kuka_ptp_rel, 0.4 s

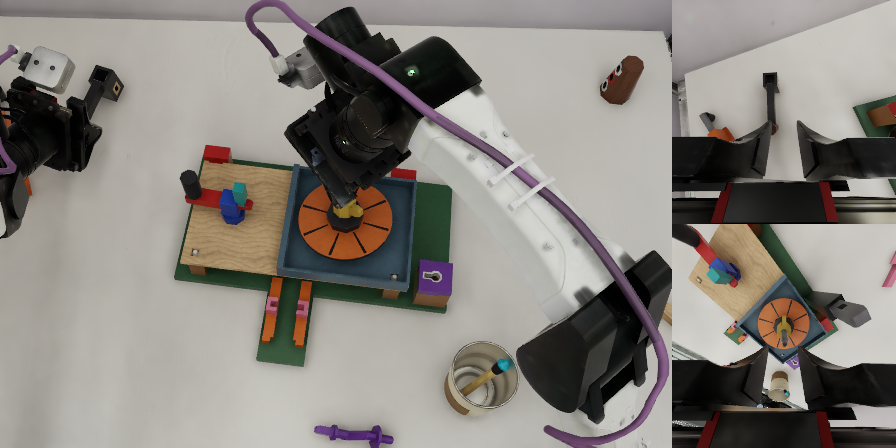R joints 37 126 132 -74 0 -4, 383 -27 172, 29 24 -93, 65 -76 0, 48. L joints 10 114 64 23 27 16, 526 329 71, 86 -31 -41, -35 -93 -4, 41. Camera -12 22 863, 44 -4 -90, -1 -100 4

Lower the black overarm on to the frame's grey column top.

R: GRIP(49.9)
L: PTP_REL {A1 0.93, A2 3.31, A3 0.94, A4 2.75, A5 0.77, A6 -1.41}
L: GRIP(40.1)
